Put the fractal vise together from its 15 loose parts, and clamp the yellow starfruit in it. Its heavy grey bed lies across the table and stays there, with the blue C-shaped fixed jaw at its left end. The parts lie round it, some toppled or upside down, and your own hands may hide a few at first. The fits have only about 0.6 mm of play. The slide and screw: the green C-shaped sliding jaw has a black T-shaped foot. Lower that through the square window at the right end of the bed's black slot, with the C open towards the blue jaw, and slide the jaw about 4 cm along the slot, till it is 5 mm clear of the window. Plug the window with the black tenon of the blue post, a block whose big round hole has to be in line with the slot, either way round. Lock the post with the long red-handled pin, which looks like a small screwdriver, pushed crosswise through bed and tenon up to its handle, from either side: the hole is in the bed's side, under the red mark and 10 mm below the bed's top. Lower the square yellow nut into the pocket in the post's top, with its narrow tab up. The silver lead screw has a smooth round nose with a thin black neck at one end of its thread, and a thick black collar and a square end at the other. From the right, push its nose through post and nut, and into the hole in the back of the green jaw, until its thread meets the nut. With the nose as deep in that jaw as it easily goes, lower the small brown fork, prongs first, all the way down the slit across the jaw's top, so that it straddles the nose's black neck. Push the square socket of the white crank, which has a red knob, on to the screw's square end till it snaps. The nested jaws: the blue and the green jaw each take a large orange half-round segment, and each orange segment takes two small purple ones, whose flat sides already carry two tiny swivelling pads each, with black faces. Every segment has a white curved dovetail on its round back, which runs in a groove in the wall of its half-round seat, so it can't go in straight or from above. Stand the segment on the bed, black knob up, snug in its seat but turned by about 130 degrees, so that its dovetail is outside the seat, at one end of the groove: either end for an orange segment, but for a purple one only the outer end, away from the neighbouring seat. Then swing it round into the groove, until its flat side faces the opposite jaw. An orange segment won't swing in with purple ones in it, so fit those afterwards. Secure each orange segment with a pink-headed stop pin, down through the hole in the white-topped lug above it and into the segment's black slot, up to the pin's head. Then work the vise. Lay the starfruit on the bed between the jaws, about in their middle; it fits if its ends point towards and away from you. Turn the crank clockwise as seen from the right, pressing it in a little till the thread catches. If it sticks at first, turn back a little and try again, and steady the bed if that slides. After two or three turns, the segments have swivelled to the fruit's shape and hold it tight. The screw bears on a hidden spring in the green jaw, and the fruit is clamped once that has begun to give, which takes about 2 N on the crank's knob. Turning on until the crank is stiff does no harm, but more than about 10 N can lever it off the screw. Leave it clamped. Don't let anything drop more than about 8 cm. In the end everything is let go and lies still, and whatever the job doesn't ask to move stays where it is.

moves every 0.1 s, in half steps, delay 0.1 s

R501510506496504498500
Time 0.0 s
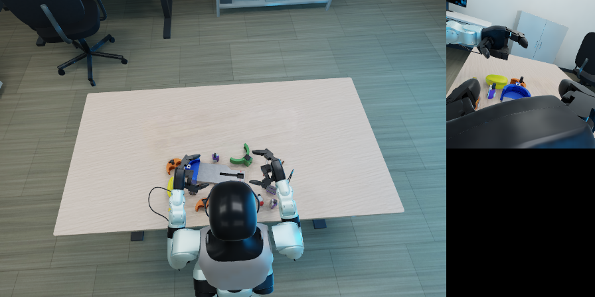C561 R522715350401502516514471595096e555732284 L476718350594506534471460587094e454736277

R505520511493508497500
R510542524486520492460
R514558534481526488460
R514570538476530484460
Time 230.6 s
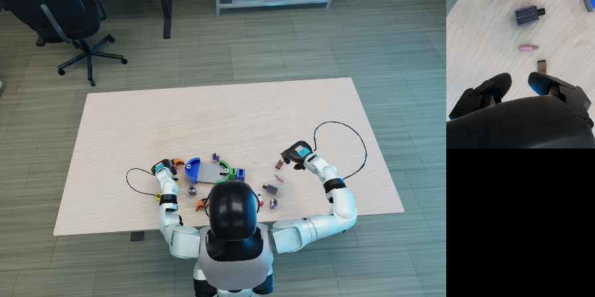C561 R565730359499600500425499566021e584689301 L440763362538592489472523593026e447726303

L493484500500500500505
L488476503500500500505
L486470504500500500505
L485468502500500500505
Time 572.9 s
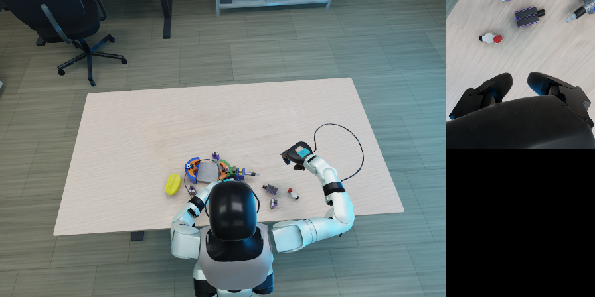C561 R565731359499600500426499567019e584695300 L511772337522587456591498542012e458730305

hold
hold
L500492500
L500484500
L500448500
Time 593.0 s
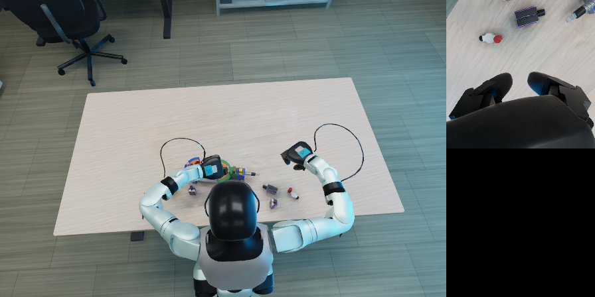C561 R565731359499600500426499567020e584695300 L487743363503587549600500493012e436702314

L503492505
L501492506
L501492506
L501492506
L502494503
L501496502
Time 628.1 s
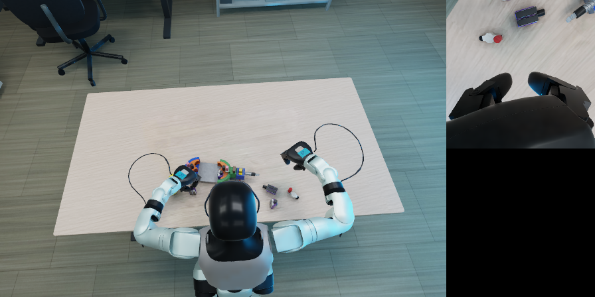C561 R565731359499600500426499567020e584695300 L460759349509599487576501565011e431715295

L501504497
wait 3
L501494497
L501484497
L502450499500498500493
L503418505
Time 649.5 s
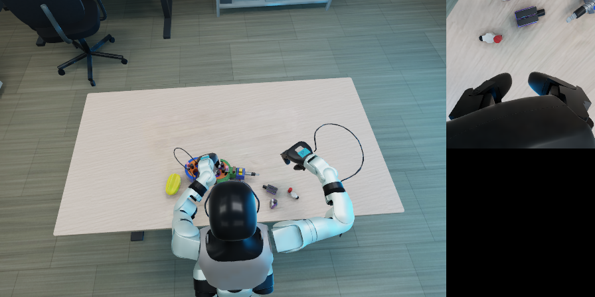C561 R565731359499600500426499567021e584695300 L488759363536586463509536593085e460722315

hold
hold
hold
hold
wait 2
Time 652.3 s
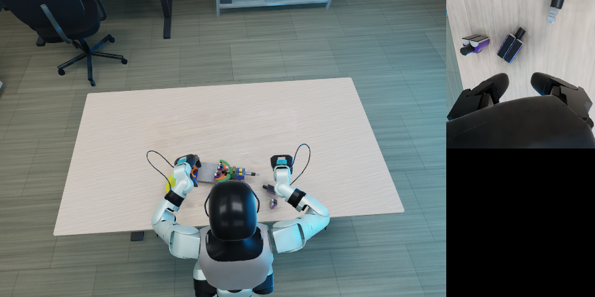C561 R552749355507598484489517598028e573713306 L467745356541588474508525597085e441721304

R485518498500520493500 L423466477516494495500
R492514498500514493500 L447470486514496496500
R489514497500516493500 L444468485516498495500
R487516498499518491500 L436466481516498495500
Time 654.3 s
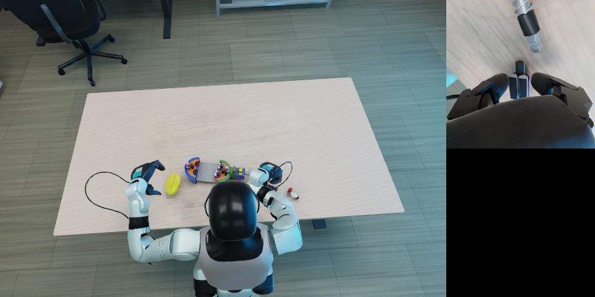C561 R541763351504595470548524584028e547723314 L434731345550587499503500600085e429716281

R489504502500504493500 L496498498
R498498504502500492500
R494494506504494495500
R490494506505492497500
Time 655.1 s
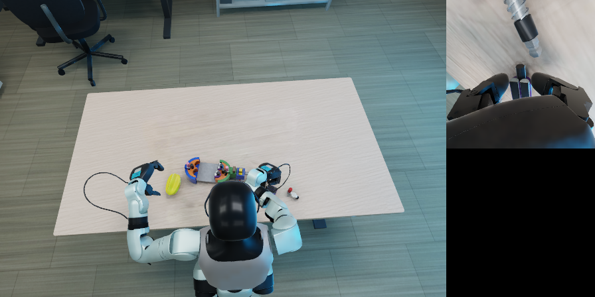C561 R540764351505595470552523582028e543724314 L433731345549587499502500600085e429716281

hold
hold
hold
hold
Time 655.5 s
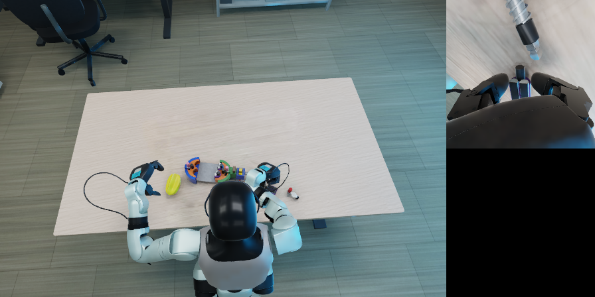C561 R540763352507595471550522584028e542724314 L433731345549587499502500600085e429716281

R499506498
R498510497499498503500
R499518491
R500524488
R499522491499500506500
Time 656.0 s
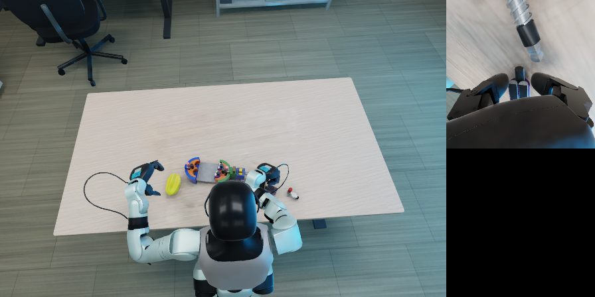C561 R540765352508596472549521585028e542725313 L433731345549587499502500600085e429716281

R500518493
R500516493
R497516492
R499518491e485510483
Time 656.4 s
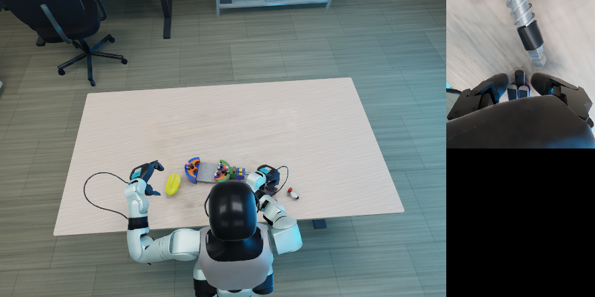C561 R540767351507596473548521585028e541726311 L433731345549587499502500600085e429716281

R502516492e486510485
R504510495
R507504500501500497470
R503504498499500498470
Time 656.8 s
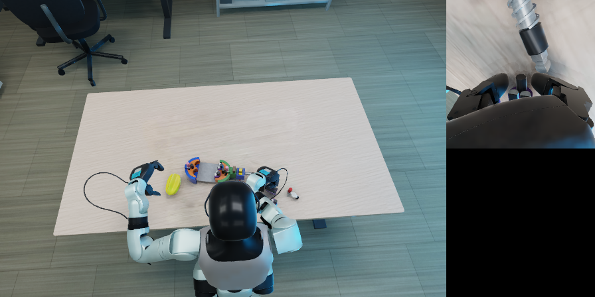C561 R539770350505596472548522585025e539727309 L433731345549587499502500600085e429716281

R501504497499500498479
R500502496498502501492
R500502496498502501492
R500502496498502501492
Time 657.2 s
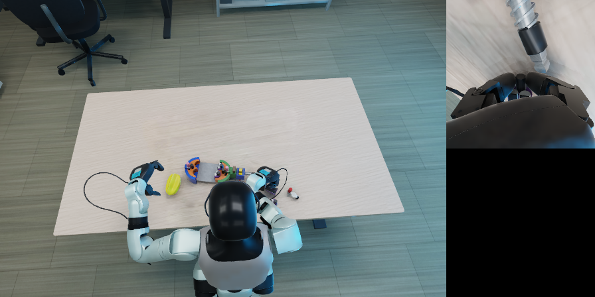C561 R540770350506596472548522585012e539727309 L433731345549587499502500600085e429716281

hold
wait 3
R499494498
R499484498
R494462499503496505492
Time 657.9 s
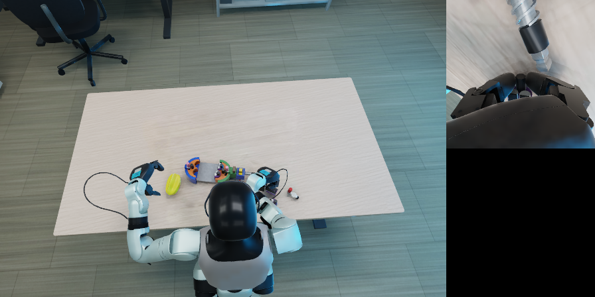C561 R540770349505595470549524584012e540727309 L433731345549587499502500600086e429716281

R492442503505494509492
R477432500511490521492
R466432495512488530492
R461444494513488537492
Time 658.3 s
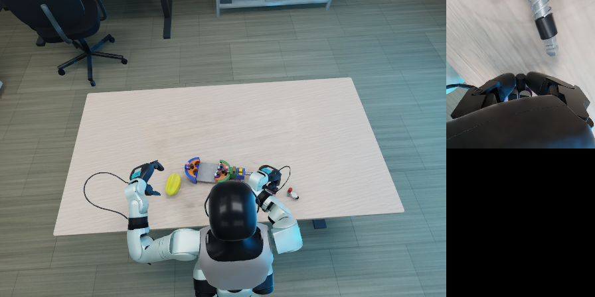C561 R538761348497596471545527585012e546727309 L433731345549587499502500600086e429716281

R462456495511488538492
R461468494511488540492e505514474
R463474493510488543492e500516469
R464476494511488545492
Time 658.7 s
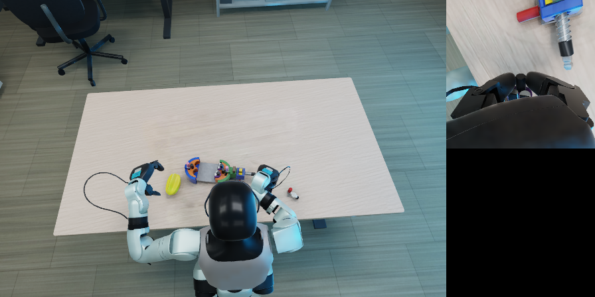C561 R531755346478594475532531589012e550727307 L433731345549587499502500600086e429716281

R464476499514488545492
R462484495511488545492
R464486494510488543492
R461488494510488543492
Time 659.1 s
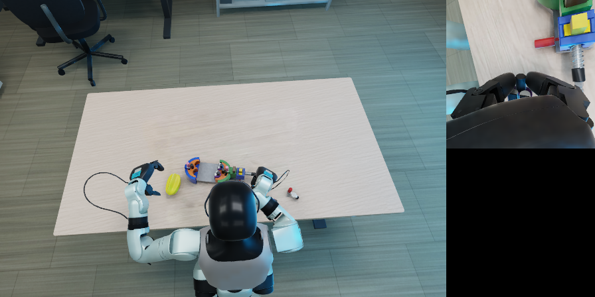C561 R525753344456587478518532593012e550730301 L433731345549587499502500600086e429716281

R459488495511488545492
R459490495512488546492
R462490495513488544492
R462490495513488544492
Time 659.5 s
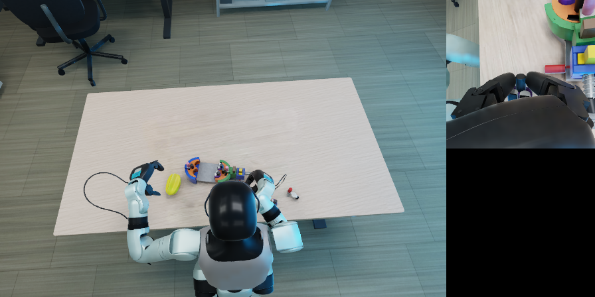C561 R518753341437574478504532595012e548733294 L433731345549587499502500600086e429716281

R459490495514486545492
R458492493515486547492
R458492493515486547492
R460494492512488546492
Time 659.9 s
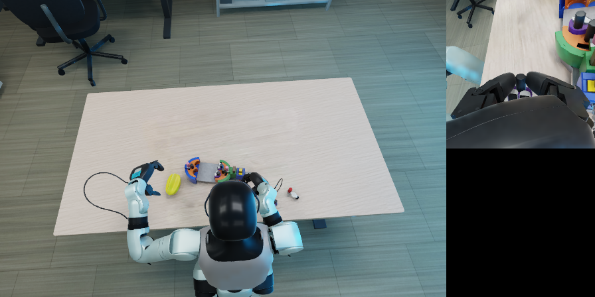C561 R512754340422558477491525596012e546734287 L433731345549587499502500600086e429716281

R460494492512488546492
R460494492511488545492
R464494492511490540492
R470492493509492534492
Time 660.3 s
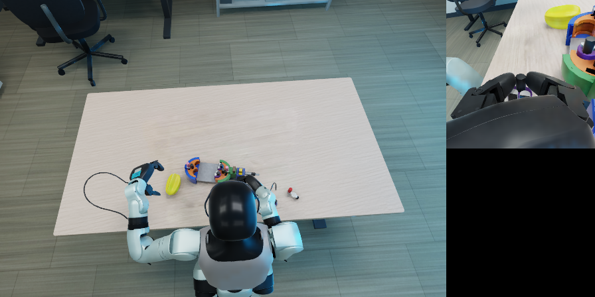C561 R506755338412539474479517596012e544734283 L433731345549587499502500600086e429716281

R475494494508494528492
R479494497507494526492
R479496497506496525492
R482494497508496524492
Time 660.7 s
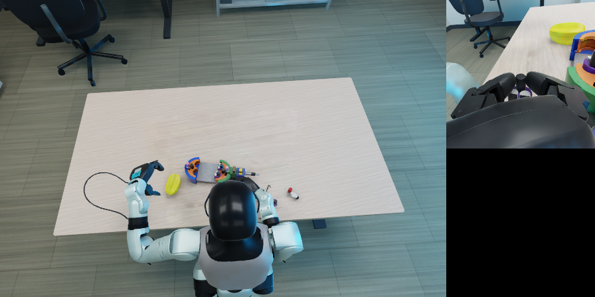C561 R503756337408527471474511596012e543734283 L433731345549587499502500600086e429716281

R482494497506496522492
R483494499505496520492
R487492501505500516492
R492490503505500511492
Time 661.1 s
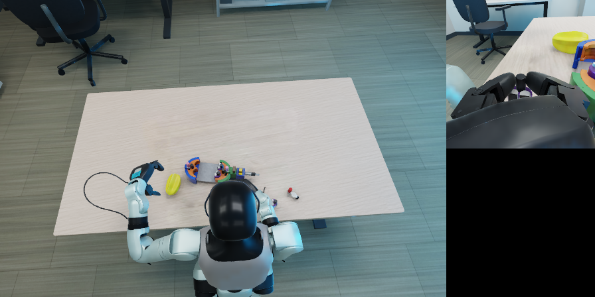C561 R500757336407520469470507595012e542734283 L433731345549587499502500600086e429716281

R495488503503502508492
R495488503501502506492
R498488504501502506492
R496488505504502507492
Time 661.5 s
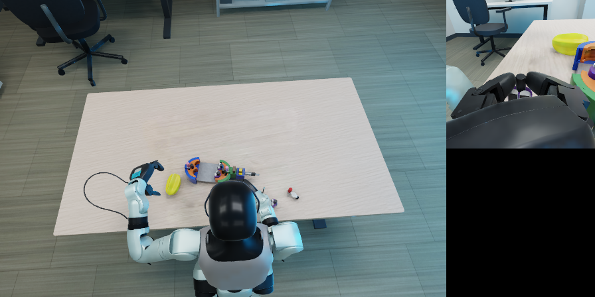C561 R500757336407518469470506595012e542735284 L433731345549587499502500600086e429716281

R497490502503500505492
R498494501
hold
hold
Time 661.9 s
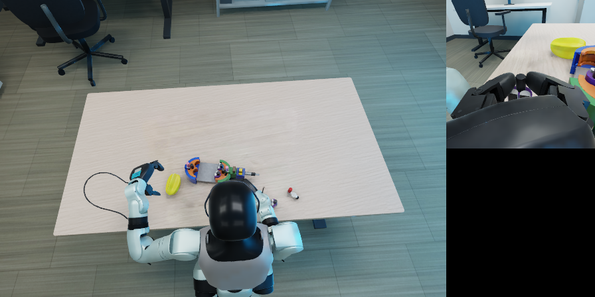C561 R500756336406516470471505595012e542735284 L433731345549587499502500600086e429716281

R499500503
R501504502
R501510502501500502492
R503516501
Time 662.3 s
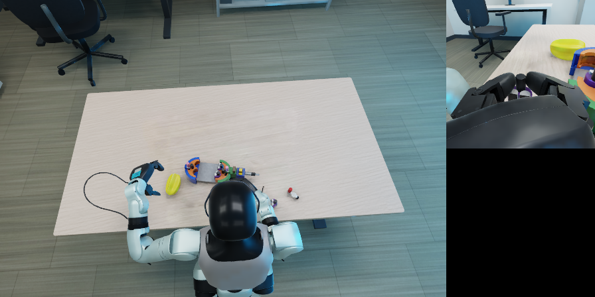C561 R499756336406516470470504595012e542734284 L433731345549587499502500600086e429716281

R504518502
R504518502
R504514502
R503510501
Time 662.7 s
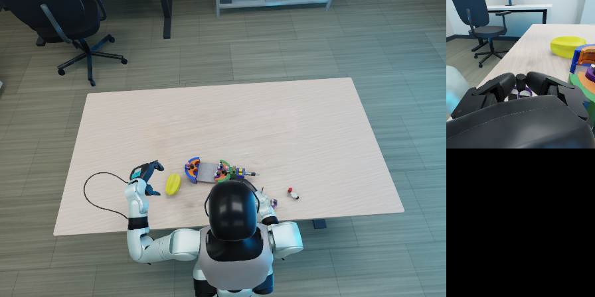C561 R499758337406515470470503595012e542734285 L433731345549587499502500600086e429716281

R503506501500502500518
R503504501500502500518
R503502501500500500513
R503502501500500500508
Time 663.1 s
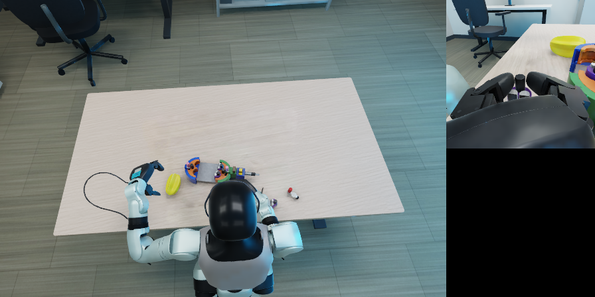C561 R499759337406515470470503595016e542734285 L433731345549587499502500600086e429716281

R502502499500500500506
R502502499500500500505
R500502500500500500505
R500502500500500500505
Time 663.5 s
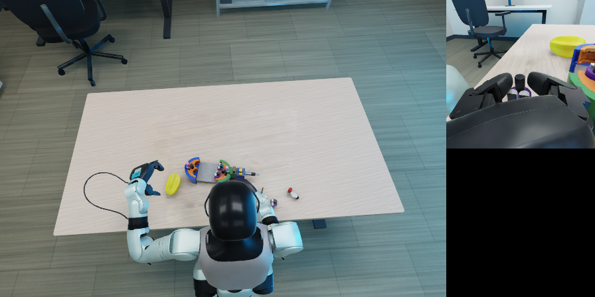C561 R499759337406515470470503595019e542734285 L433731345549587499502500600086e429716281

R500500500500500500505
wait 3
R507498503
R514498503
R520498506
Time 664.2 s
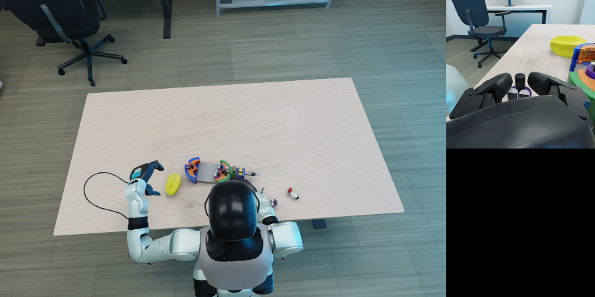C561 R500759337406515470470503595020e543734286 L433731345549587499502500600086e429716281

R520496506
R519496507
R517496504
R512498504
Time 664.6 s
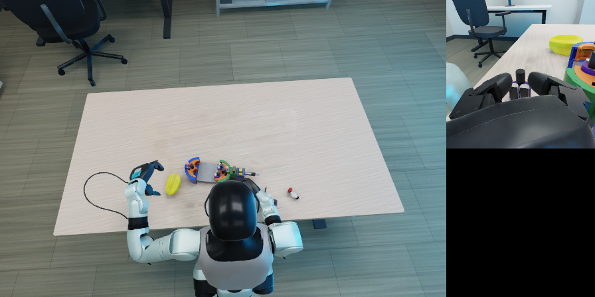C561 R503759338406515470470503595020e544734286 L433731345549587499502500600086e429716281

R512498504
R515498505
R514498503
R508500502
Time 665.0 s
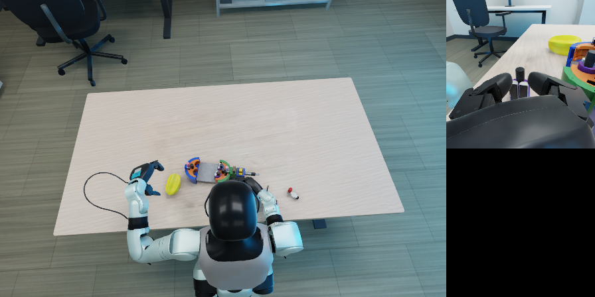C561 R505758339406515470470502595020e545734287 L433731345549587499502500600086e429716281

hold
hold
hold
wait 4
R500484500501500497500 L506502499501506502500
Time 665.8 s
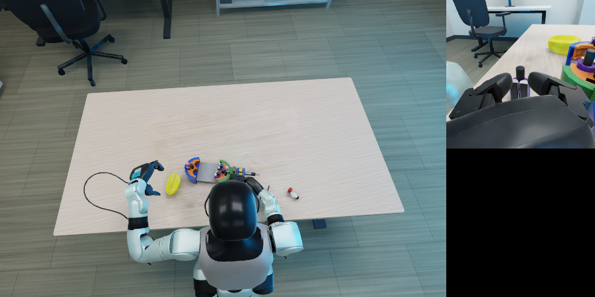C561 R506758339406515470470503595020e546734287 L433731345549587499502500600086e429716281

R503468501 L512504500504512502500
R509442504505498492500 L522508498508522505500
R514430503507496489500 L529512498509526504500
R514436503507496489500 L528512497508524502500
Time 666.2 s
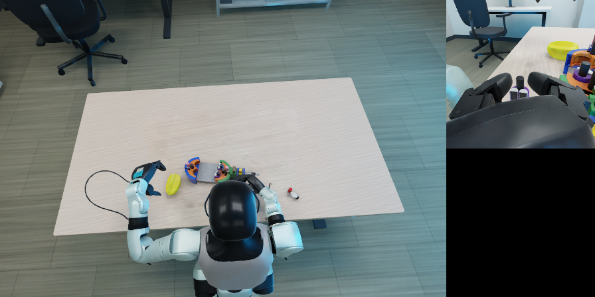C561 R507751339406516470469501595020e546734286 L435731344547588498510497599086e429716280

R522438505509496485500 L533512496510528501500
R531436509511496479500 L537514496511532503500
R530444510511496479500 L533514496511528503500
R538448512513494475500 L537514496511532503460
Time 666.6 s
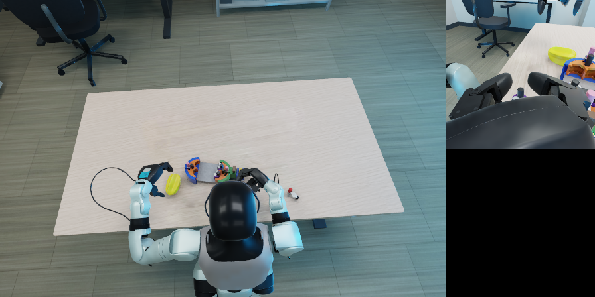C561 R511740341409526467465499594020e550734287 L441733344544590496526492596086e429717280

R550450516517492471500 L540516496514536503460
R542464514516496476500 L533514496509528504460
R542472514516496476500 L534512498511528503466
R550476516519494470500 L537512498512532504476
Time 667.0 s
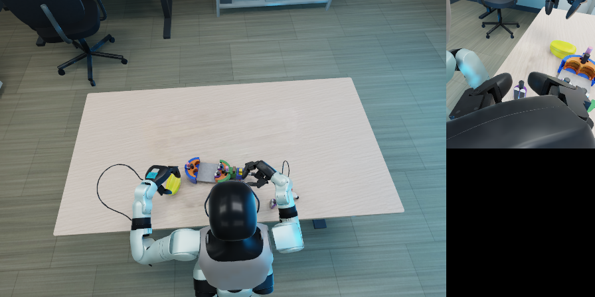C561 R518732343416541465460495591020e556731293 L446735343541591494543487589049e430718280

R563476522525492464500 L546516498515540505487
R560480521524490466500 L548518494515542505495
R559488523522492467500 L550518493515544505500
R561492523522492467500 L552518493517546504500
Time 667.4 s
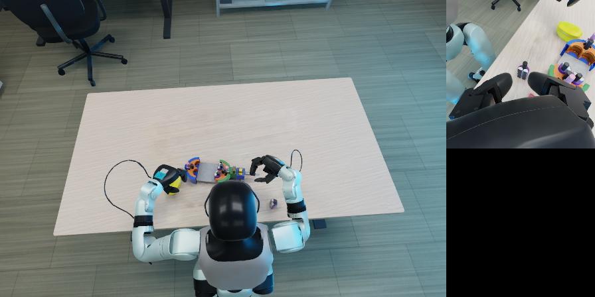C561 R527728346429561466452493587020e563727297 L453737343536593493562482576032e431719282

R564496524524492466500e542466511 L551518495515544505500
R567496524525490464500e543464509 L550520493514542503500
R565496526526490465500 L549520491515542505500
R562498525527488467500 L551520492515544505500
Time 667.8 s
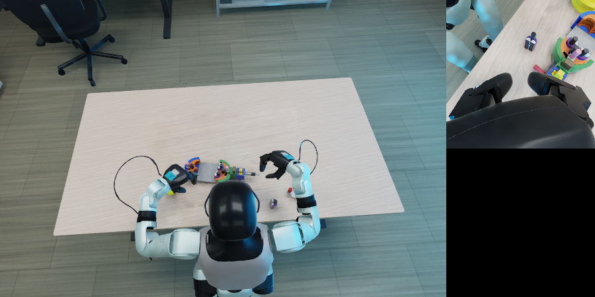C561 R537728349446579470444493582020e569722299 L461740342530595494580478556032e432719286

R564500524527490467500 L551520492515546505500
R565500526527492467500 L551520492513546506500
R565500526527492467500 L550520490512544504500
R565500526527492467500 L550518490512542504500
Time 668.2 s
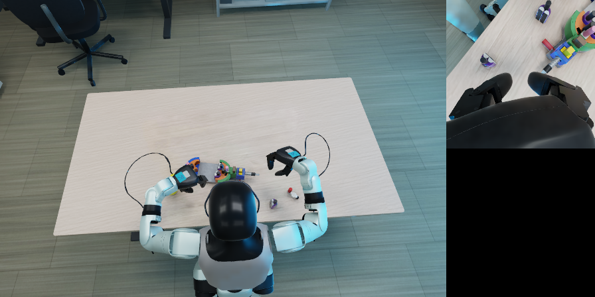C561 R547729352465591478435493576020e574717300 L469742342525597497592477532032e434721292

R568500526527492464500 L550518490514542503500
R568500526527492464500 L550518490515544505500
R565500526526492465500 L551518492515546505500
R561502523525492468500 L551518492513546506500
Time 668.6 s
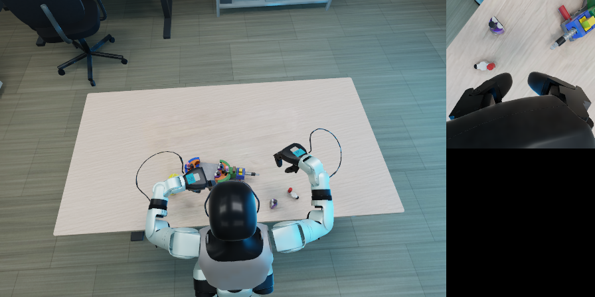C561 R557730356485598489428497570020e577713301 L477745341521598500598479506032e438722297

R548502517519496477500 L550520490513544506500
R536502513512498485500 L548520487511542507500
R522496510507502493500 L549518488514544508500
R516494507505504497500 L550516490514546508500
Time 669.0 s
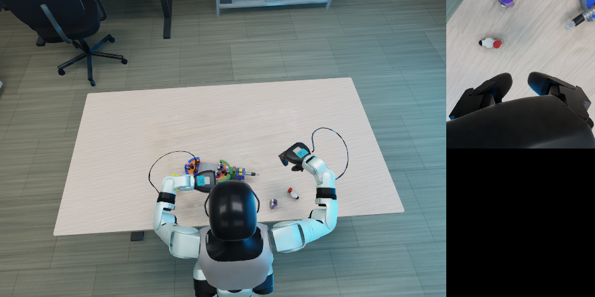C561 R563732358498600498424500565020e578710301 L485748340517598505597484480032e443723304

R511490507505504497500 L549518491514544508500e522488536
R510490505505504497500 L543518490511540507500e513482532
R510490505503504498500 L534516491509532506500
R510490505504504500500 L534510491507526503500
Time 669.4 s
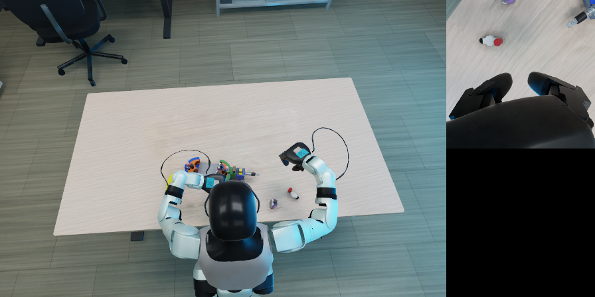C561 R563732358499600498424500565020e578710301 L492750339514599509590491457032e446722309

R510492505 L531506493506522501500
R508494505 L529504494507522500500
R504498502 L527502495507520500500e504480521
L523502495504516500500e499480517
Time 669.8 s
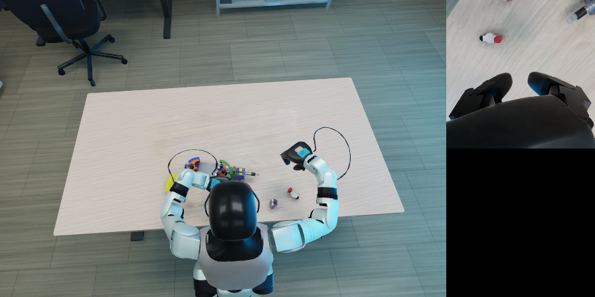C561 R565731359499600500425500566020e578710301 L495752338513598512584495446032e448720312

L523502495502516499500
L528500492501516497500
L520500497503512501500
L514500496502508499500
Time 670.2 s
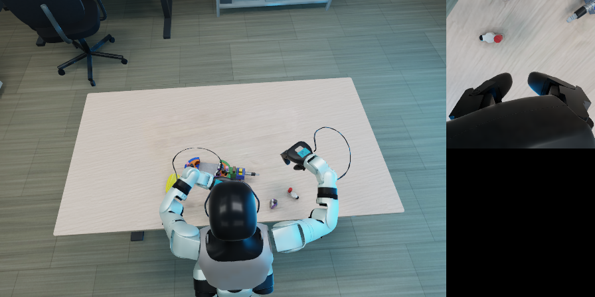C561 R565731359499600500425499566020e578710301 L497753338513598513580497440032e449718314

L512496497
L511496498
L512494500
L512494500
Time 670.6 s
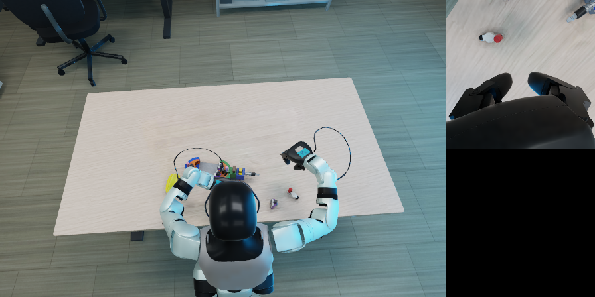C561 R565731359499600500425499566020e578710301 L498753337513598513579498439032e449718314

L509496499
L503498498
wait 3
L504504500
L506510501499498498500
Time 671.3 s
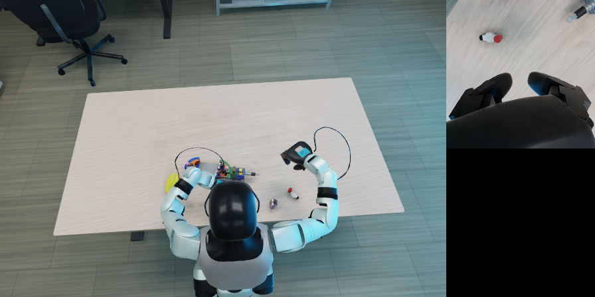C561 R565731359499600500425499566020e578710301 L499753337514598513578497438032e450718315

L505518504
L500522504501494502500
L499524503
L499518503e496496500
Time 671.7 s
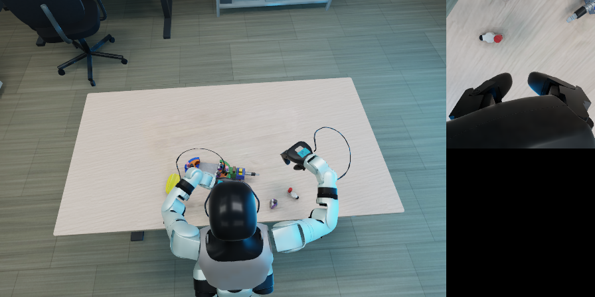C561 R565731359499600500425499566020e578710301 L500755338515598513579496439032e450718315

L499518503e496492505
L498518501
L500518500
L498514504
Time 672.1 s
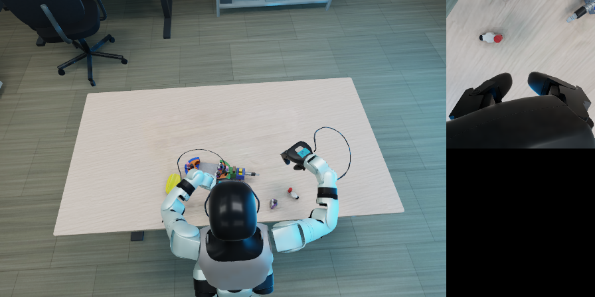C561 R565731359499600500425499566020e578710301 L501757338515598513579496439032e450718315

L498512504
L499508503501500502470
L497504502501500502470
L497504502501500502480
